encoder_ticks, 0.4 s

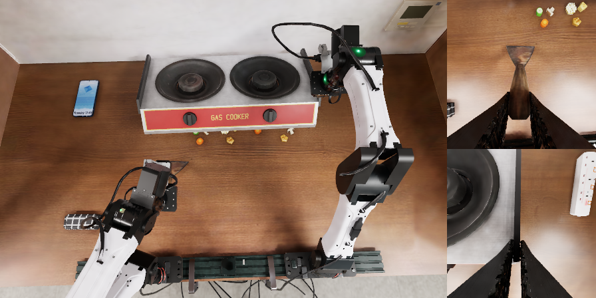R joints -4 123 122 -71 -1 -4, 488 -277 182, 31 -1 -95, 0 -100 1, 8. L joints -21 53 37 -49 -7 -15, 211 190 124, 44 -4 -90, -8 -100 0, 30. Camera 31 23 899, 36 -1 -93, -3 -100 -1
2005,3450,3436,1238,2042,2006,8,1805,2655,2474,1495,1971,1874,30

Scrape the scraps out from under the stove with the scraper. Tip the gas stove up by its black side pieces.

2005,3450,3436,1238,2042,2006,0,1639,2467,2461,1236,1925,1691,0
